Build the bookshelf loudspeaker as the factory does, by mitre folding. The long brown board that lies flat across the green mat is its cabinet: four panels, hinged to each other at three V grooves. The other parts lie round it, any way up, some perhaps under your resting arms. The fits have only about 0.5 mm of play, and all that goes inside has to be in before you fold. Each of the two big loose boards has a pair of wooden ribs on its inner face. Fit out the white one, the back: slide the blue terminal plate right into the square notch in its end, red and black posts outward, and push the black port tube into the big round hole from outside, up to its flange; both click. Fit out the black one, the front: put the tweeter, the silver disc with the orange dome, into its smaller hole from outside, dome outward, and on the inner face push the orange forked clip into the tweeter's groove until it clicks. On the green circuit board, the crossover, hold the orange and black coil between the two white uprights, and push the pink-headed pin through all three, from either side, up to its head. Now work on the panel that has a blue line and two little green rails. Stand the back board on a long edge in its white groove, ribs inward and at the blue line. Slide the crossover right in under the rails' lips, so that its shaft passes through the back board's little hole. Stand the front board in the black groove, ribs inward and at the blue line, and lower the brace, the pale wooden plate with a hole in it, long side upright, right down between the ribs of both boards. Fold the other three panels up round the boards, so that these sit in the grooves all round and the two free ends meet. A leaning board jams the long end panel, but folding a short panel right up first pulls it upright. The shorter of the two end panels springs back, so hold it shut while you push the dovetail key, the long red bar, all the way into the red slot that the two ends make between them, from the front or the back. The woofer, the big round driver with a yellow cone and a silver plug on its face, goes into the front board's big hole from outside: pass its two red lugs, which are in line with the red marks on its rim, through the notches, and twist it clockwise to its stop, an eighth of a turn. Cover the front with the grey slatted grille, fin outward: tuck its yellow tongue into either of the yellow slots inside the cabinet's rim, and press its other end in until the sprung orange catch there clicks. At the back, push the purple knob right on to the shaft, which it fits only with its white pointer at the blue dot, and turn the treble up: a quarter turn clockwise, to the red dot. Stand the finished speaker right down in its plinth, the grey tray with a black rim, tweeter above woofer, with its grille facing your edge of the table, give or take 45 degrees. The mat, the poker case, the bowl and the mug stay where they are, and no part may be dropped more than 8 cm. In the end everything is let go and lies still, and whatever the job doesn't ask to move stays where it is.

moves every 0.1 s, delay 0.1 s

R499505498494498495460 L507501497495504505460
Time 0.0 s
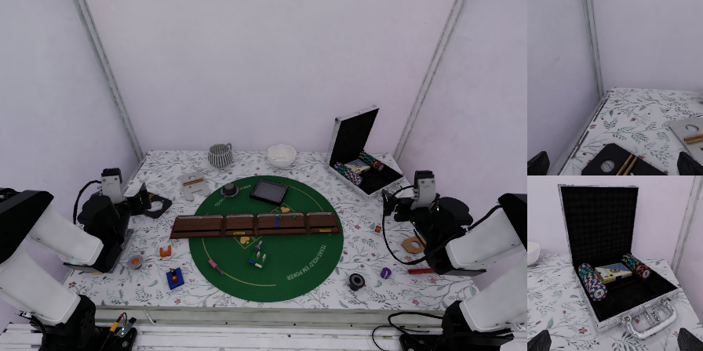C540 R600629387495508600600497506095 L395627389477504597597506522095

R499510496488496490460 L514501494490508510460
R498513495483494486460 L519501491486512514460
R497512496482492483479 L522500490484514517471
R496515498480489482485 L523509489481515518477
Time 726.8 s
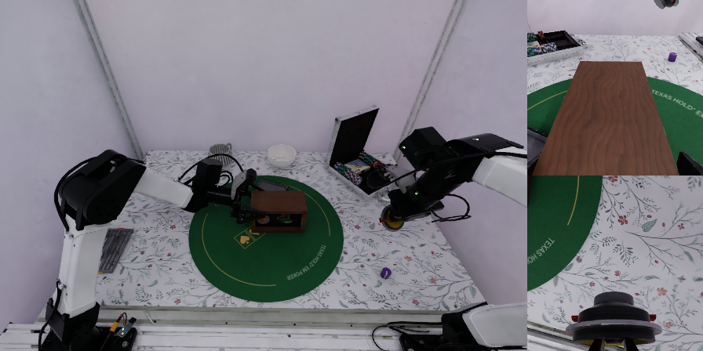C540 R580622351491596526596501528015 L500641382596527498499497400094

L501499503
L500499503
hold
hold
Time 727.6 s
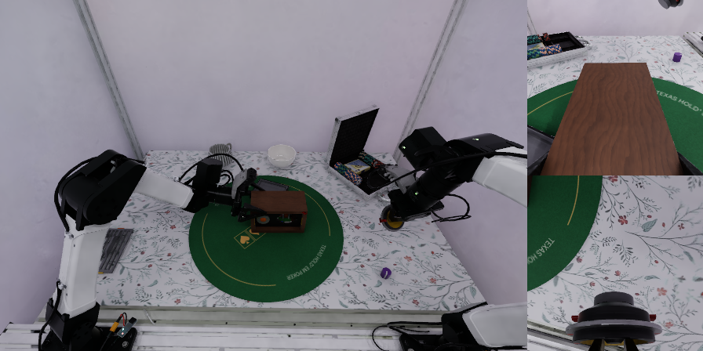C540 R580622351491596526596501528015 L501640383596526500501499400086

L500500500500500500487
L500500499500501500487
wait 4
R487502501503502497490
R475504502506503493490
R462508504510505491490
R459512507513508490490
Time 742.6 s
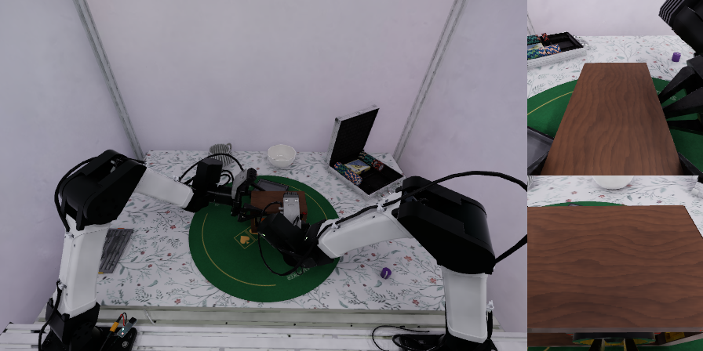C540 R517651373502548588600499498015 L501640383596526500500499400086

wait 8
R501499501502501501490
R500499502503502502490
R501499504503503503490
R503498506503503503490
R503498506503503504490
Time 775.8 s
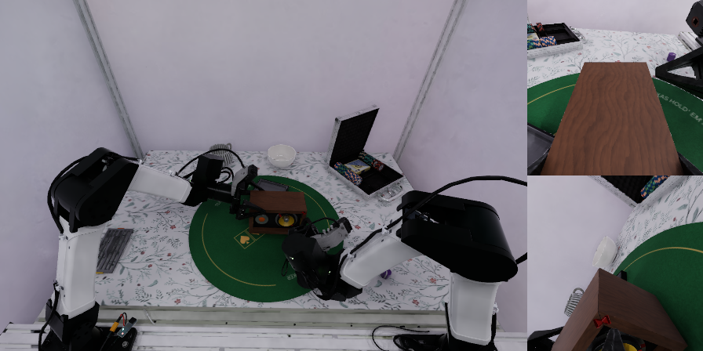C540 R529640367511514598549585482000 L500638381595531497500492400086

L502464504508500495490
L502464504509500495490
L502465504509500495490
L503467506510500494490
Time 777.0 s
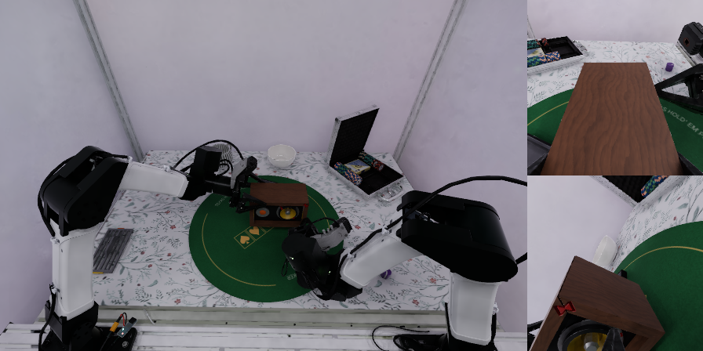C540 R529640367511514598549585482000 L501630382596528499500497400086

hold
L500502500
L500504499
L500505499
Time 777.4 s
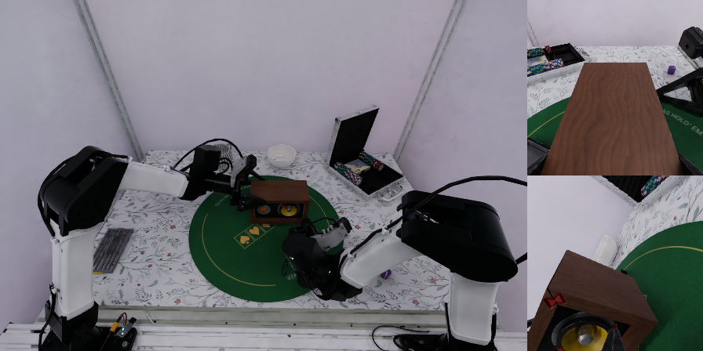C540 R529640367511514598549585482000 L501629382596526499499499400086

L499505499
R501495493 L491497494502499505490
R502490485 L482489488505498509490
R501491485 L475484480509498515490
R502495489 L469482475513497520490
R505503495500503498500 L467491474514498524490
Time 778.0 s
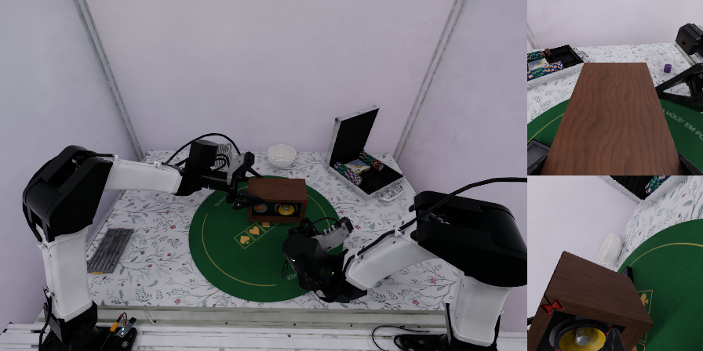C540 R527636364508514599547587484000 L497619378595531501498508400086

R507506498500504497500 L467506475513498528490
R506505498500504497500 L468521477510499531490
R506505498500504497500 L470525479509500533490
R504504499500503497500 L472521481510502532490
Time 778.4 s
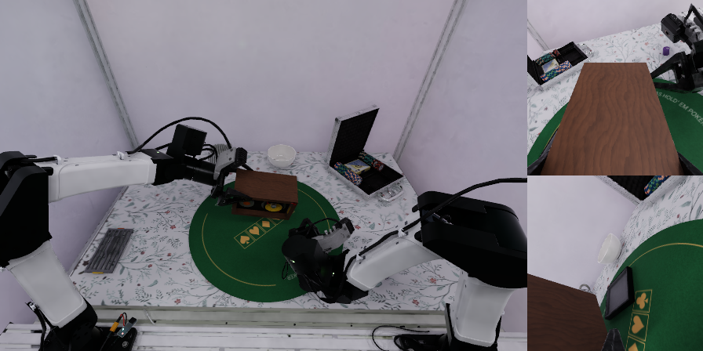C540 R529637363510515598548586482000 L490615371588547507495523403086

R502503499 L473512482512504531490
R499502499 L475506483513506529490
R498502500 L476504483513508529490
R498502500 L477508483513509529490
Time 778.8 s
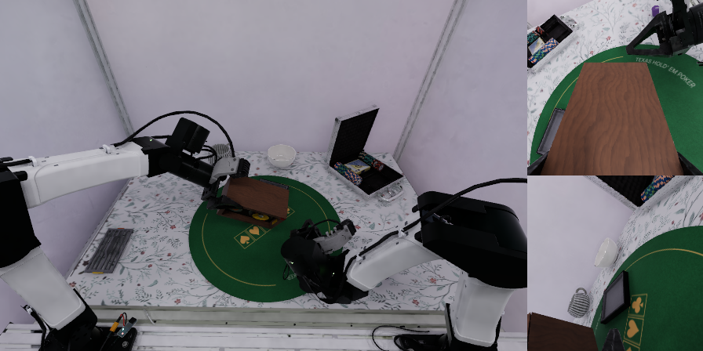C540 R530637363512514598549585482000 L486613366576564509484533407086

R498501501 L476512483512509530490
R497500501 L476515483511510531490
R497498501 L476515484510510531490
R497498501 L477515487511511531490
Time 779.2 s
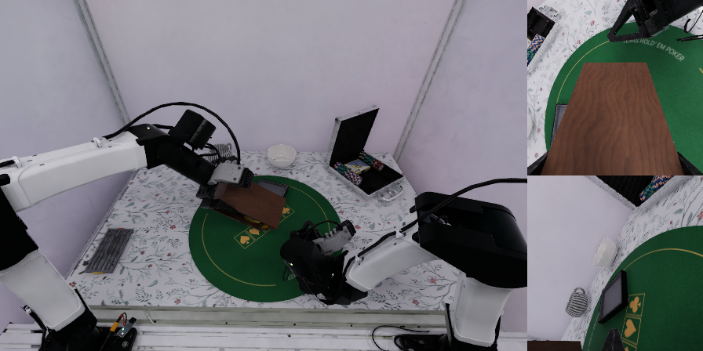C540 R530638363512515598550585481000 L485612362566575511469540413086

R498498501 L477518489510512531490
L478524491510512533490
L478529492508512535490
L479534493508513536490
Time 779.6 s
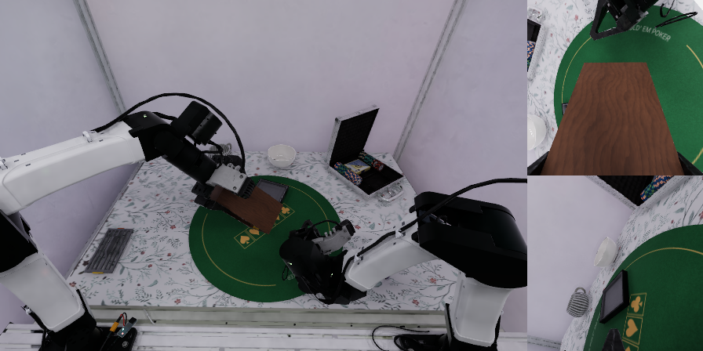C540 R529638363512514598549585481000 L484608358555582514453545424086

L478536494507513537490
L476536495508513537490
L476533496508513537490
L476532497509514537490
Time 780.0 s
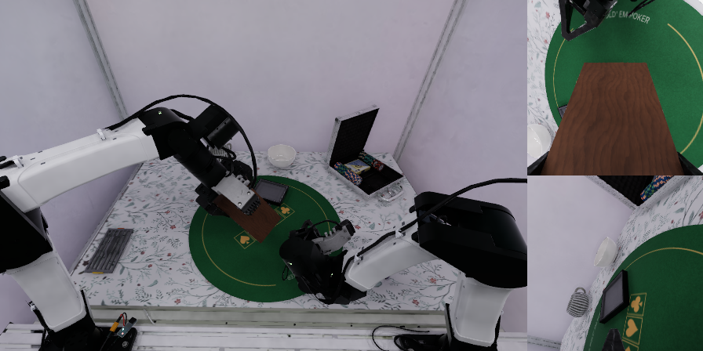C540 R529638363512514598549585481000 L485611354540590516433541438086

L476532498509515538490
L476532499509515539490
L474533499508515540490
L474533500508516541490
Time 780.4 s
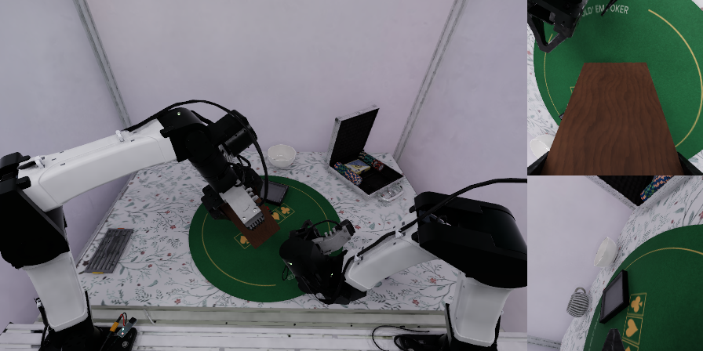C540 R529638363512514598549585481000 L488612352530594518420535451086

L472533501509516541490
L470535502508514539490
L468536504508512537490
L466534505507509534490
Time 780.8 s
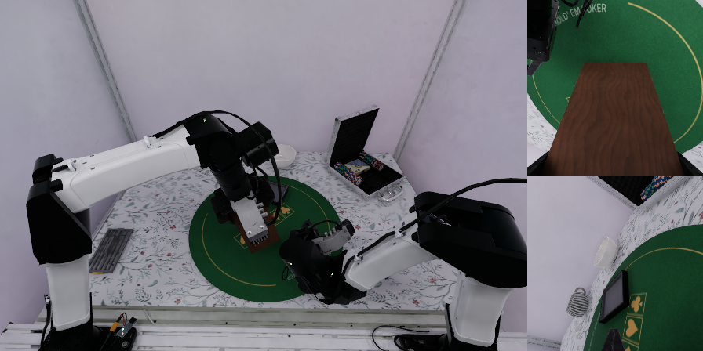C540 R529638363512514598549585482000 L491617349517596520408523468086

L465528507506506531490
L464526508506503528490
L463526509505501527490
L463528509505500526490
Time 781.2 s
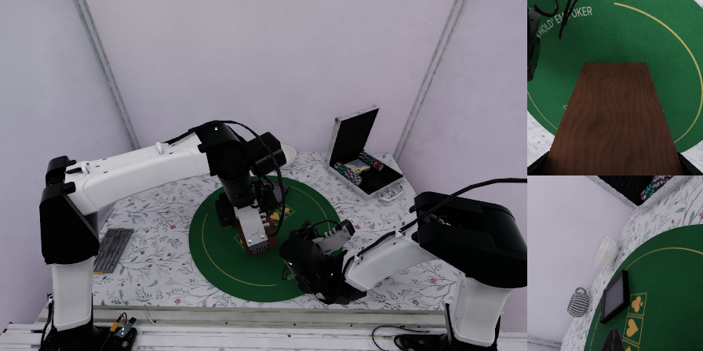C540 R529638363512514598549585482000 L492620349514597521406520473086

L464531508505500526490
L464534508505500525490
L464533507504500525490
L463528508505500525490
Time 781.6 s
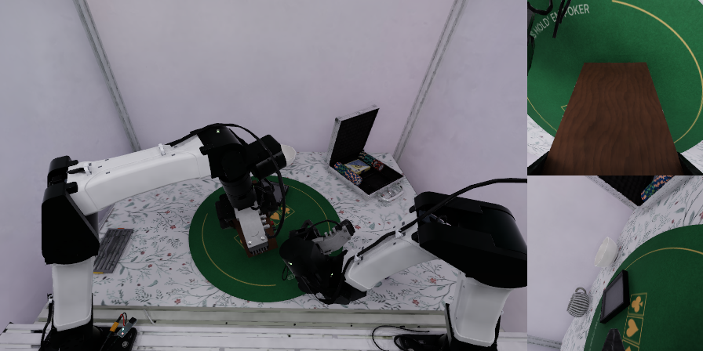C540 R529638363512514598549585482000 L492623349513597521406518473086

L464522508505500524490
L465522508505500524490
L464522508505500524490
L463522507505500524490
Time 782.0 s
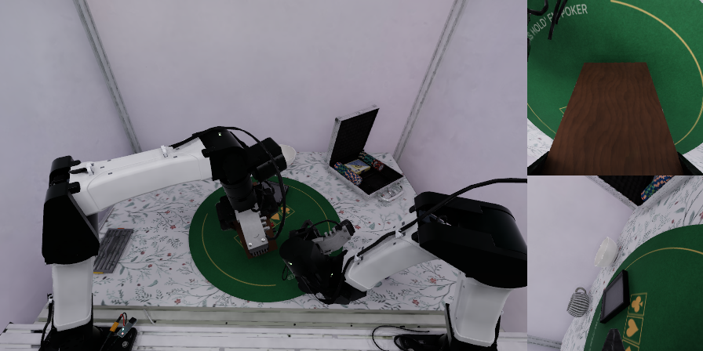C540 R529638363512514598549585482000 L492623349513597522405518473086

L464521507504500524490
L466518506504499522490
L470511505504499518490
L474502503504499514490
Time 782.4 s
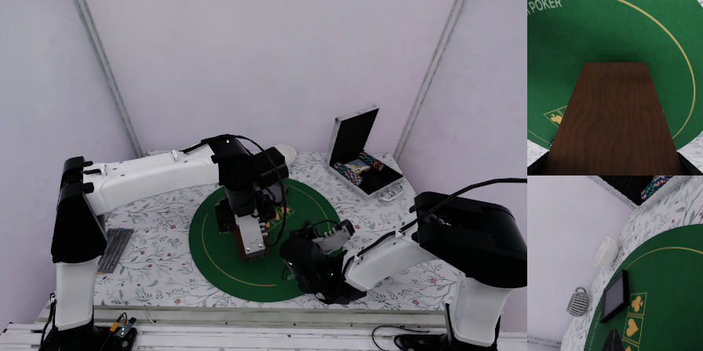C540 R529638363512514598549585482000 L488629350501598522404507474086

L478496503504499510490
L483494502503499507490
L489494501502499505490
L493495500
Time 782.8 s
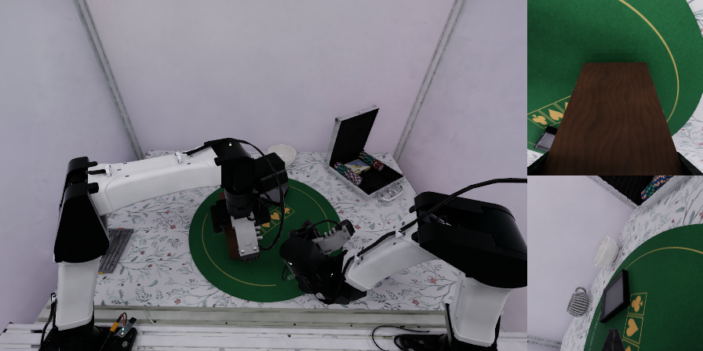C540 R529638363512514598549585482000 L484630351494597524403501474086

L497495500
L500495501
L502495501
L503496501
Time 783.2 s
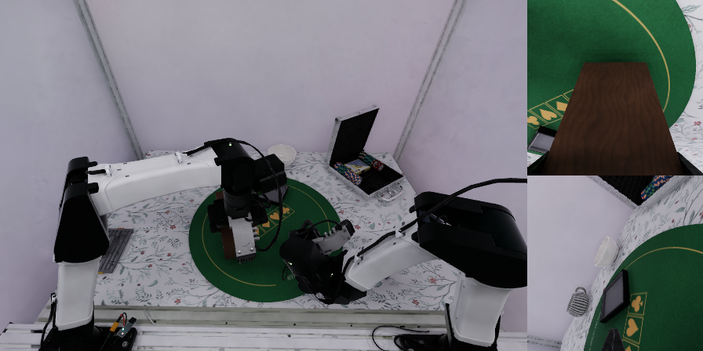C540 R529638363512515598549585482000 L482629351491597524404498474086

L504500501
L503505501
L502508500
L502511500
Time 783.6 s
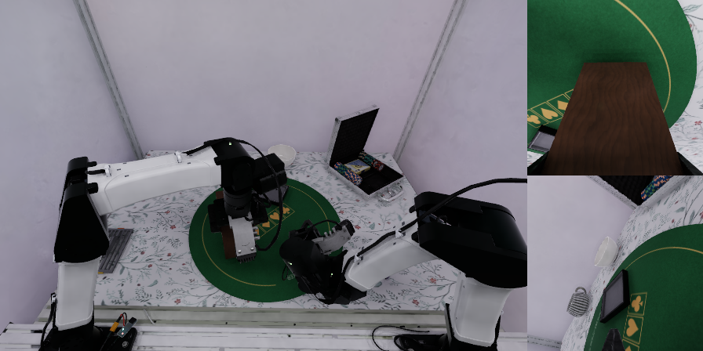C540 R529638363512515598549585482000 L482629351491597525404498474086

L501512500
L500512500
L501511500
L501510500
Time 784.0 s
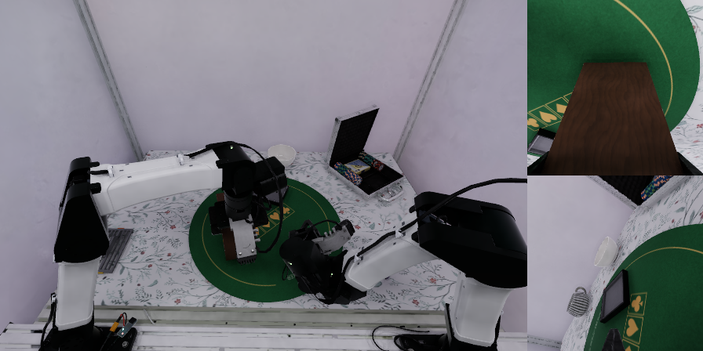C540 R529638363512515598549585482000 L482632351491597525404498474086

L501510500
L501509500
L500508500
L500506499
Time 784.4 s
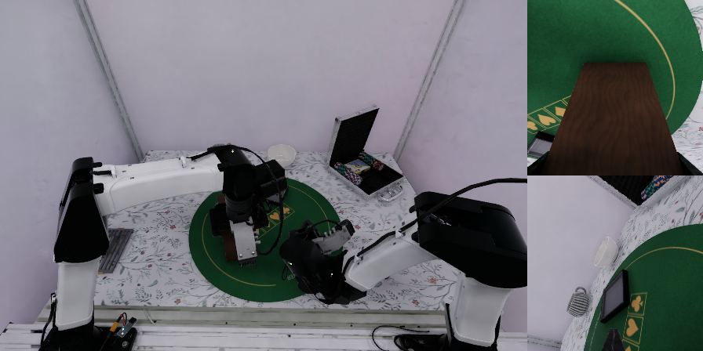C540 R529638363512515598549585482000 L482633351491596525404498474086

L501506499
L501506499
L501506500
L501506500
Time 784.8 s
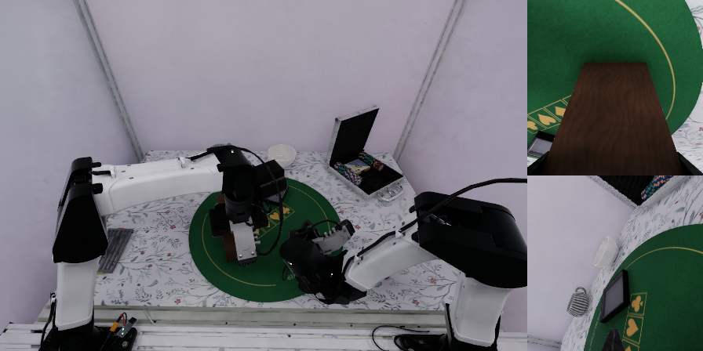C540 R529638363512515598549585482000 L482633351492596525403499474086

L501505500
L502505499
L502505500
L502505500
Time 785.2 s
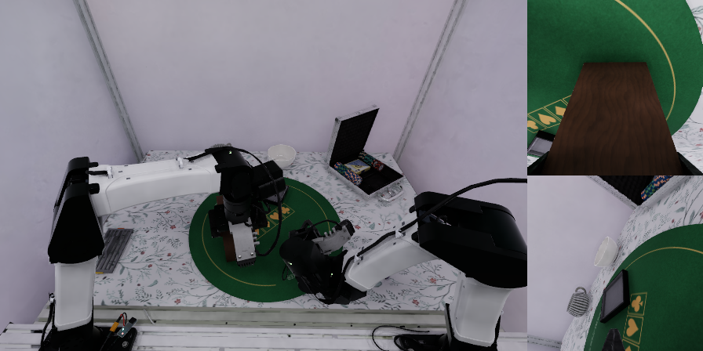C540 R529638363512515598549585482000 L482634351492596526403499474086

L502504500
L502504500
L502504500
L502504500
L502504500
L502504500
L502504500
L502504500
L502504500
L502504500
L502504500
R505501499497499493538 L502504500
R511503498494498485538 L502504500
R515504496491496478529 L502504500
R517504494489495475500 L502504500
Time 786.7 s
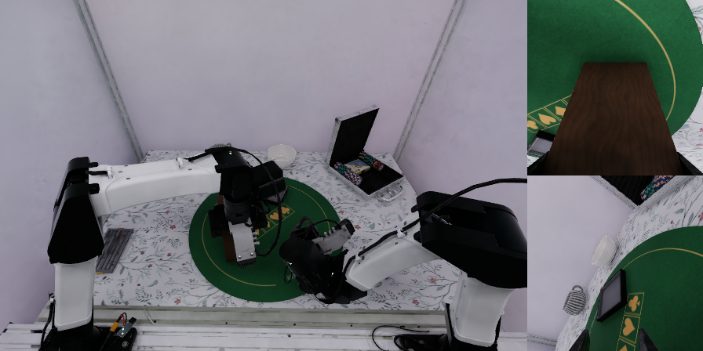C540 R530637363511517598555581480038 L482634351492596526403499474086

R520508492488494472500 L502504500
R523513492487494470500 L502504500
R525517491486494468500 L502504500
R526517491485494468500 L502504500
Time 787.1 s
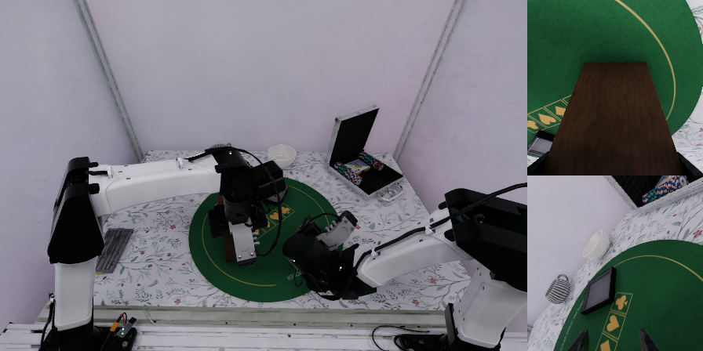C540 R532636361509522597569569478038 L482634351492596526403499474086

R526517490485493468500 L502504500
R527516490484493469500 L502503500
R527515490484492469500 L502504500
R528516490484492470500 L502504500
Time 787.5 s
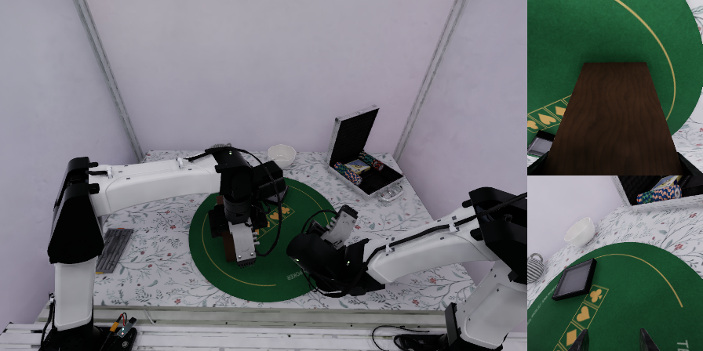C540 R537638359509533594586545476038 L482634351492596526403499474086

R528516489483491470500 L502504500
R528516489483491471500 L502504499
R528517488482490471500 L502504500
R528516488482490471500 L502504500
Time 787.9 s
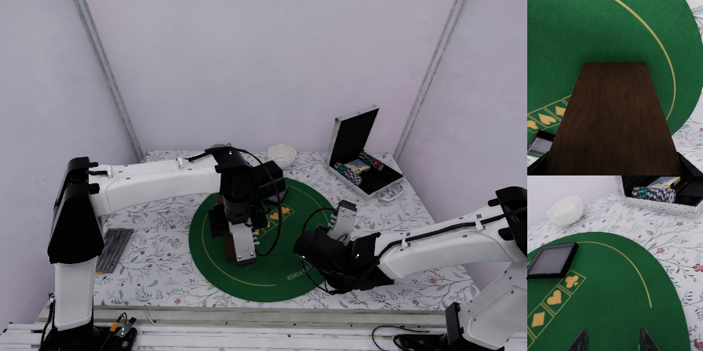C540 R542639357510542590595524479038 L482634351492596526403499474086

R528516487482489472500 L502504500
R528515487481489473500 L502504500
R527514487481488475500 L502504500
R527513487480488475500 L502504500
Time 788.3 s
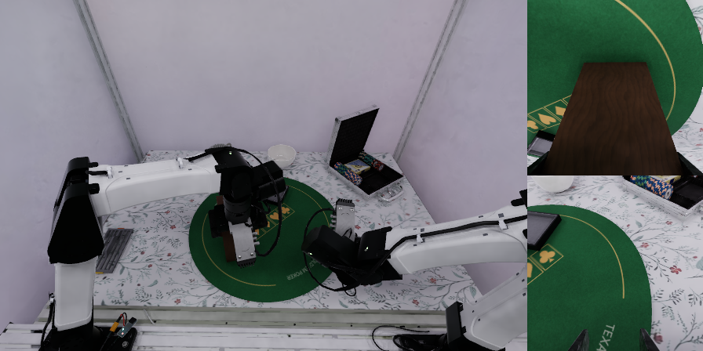C540 R547642355511553584599500487038 L482634351492596526403499474086

R526513487480487476500 L502504500
R526513487480486477500 L502504500
R524511487480485479500 L502504500
R523510487479485480500 L502504500
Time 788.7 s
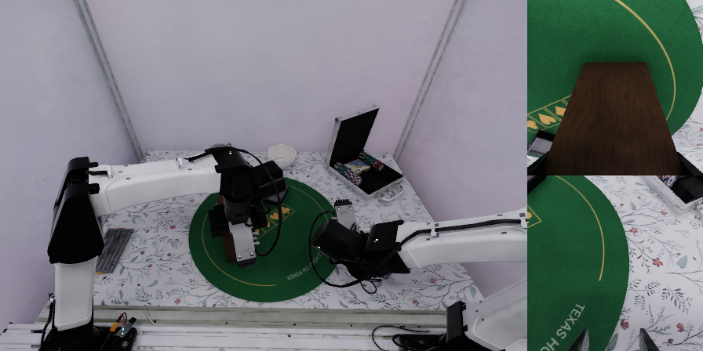C540 R554644352513564576598480500038 L482634351492596526403499474086

R523510486479484481500 L502504500
R523510486478484482500 L502504500
R522508486478483484500 L502504500
R521507486478483486500 L502504500
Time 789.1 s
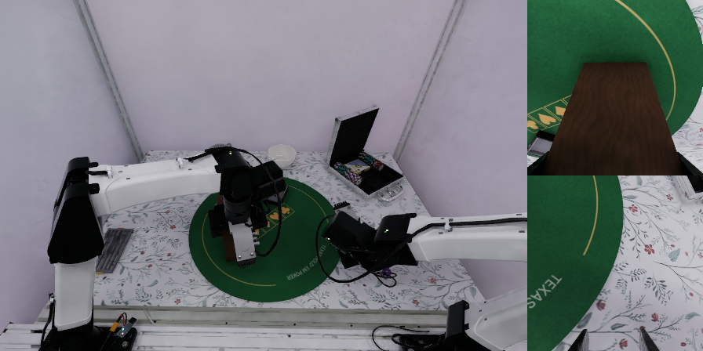C540 R560646350515575565592466518038 L482634351492596526403499474086

R520507486478482487500 L502504500
R519507485477481489500 L502504500
R519507484477480490500 L502504500
R519506484477480492500 L502504500
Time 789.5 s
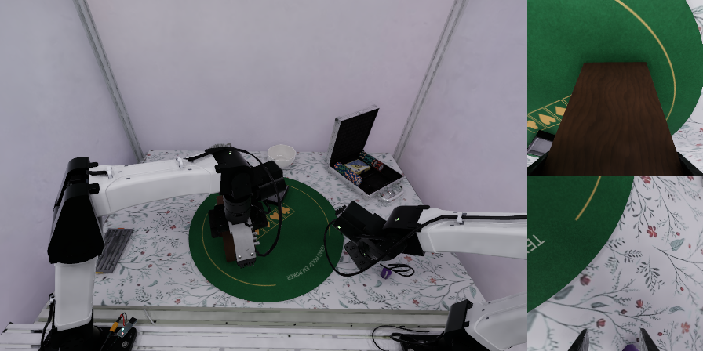C540 R566648347516585551584462538038 L482634351492596526403499474086

R519506483476479494500 L502504500
R518506483476479496500 L502504500
R518506482476478498500 L502504499
R516506481476477500500 L502504500
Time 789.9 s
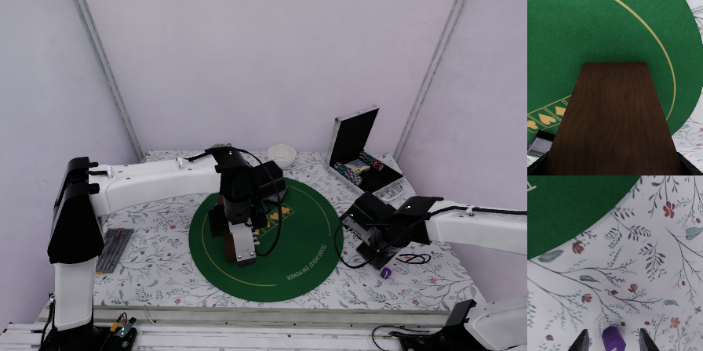C540 R574650344513593533573469560038 L482634351492596526403499474086

R515505481477478502500 L502504500
R513504483480479503500 L502504500
R510503484482482503500 L502504500
R507503485485484504500 L502504500
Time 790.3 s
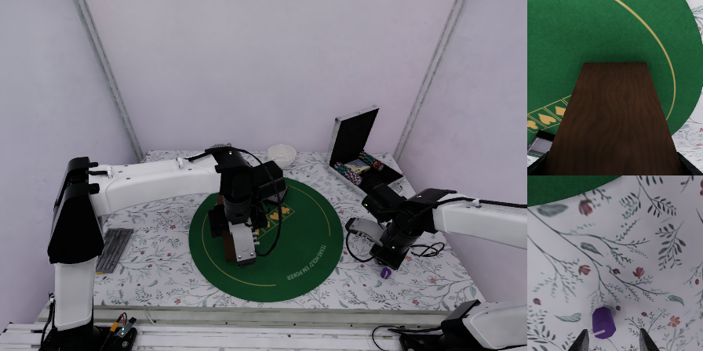C540 R580652341508598518562481576038 L482634351492596526403499474086

R505502486487487504500 L502504500
R505503486487489504500 L502504500
R506503487488490504500 L502504500
R506503487488491504500 L502504500
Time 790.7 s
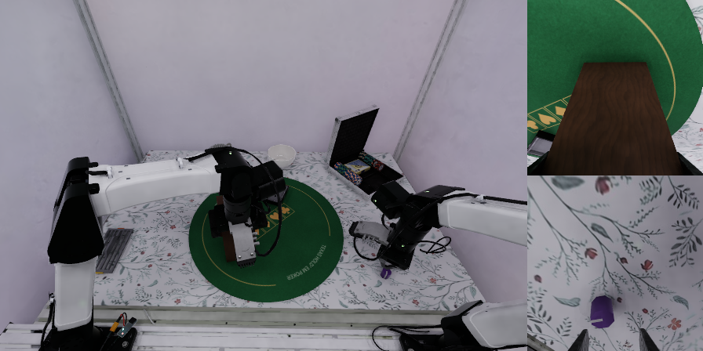C540 R581652340503599512555488582038 L482634351492596526403499474086

R504503488489492503500 L502504500
R501502489491494502500 L502504500
R499501491493496502500 L502504500
R498501492494498501500 L502504500
